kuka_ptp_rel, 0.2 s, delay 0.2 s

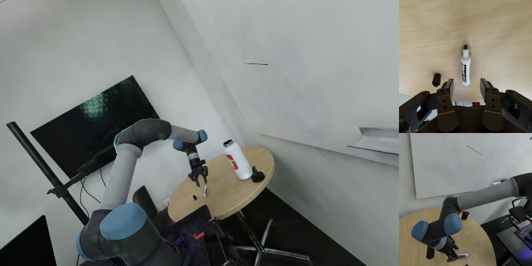R joints -176 -31 62 -82 -97 -8, 611 152 59, -62 -17 -77, 26 -97 1, 42. Camera -299 -545 546, 85 49 -18, 35 -79 -50

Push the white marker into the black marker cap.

PTP_REL {A1 0.01, A2 0.20, A3 0.26, A4 -0.45, A5 0.00, A6 0.00}
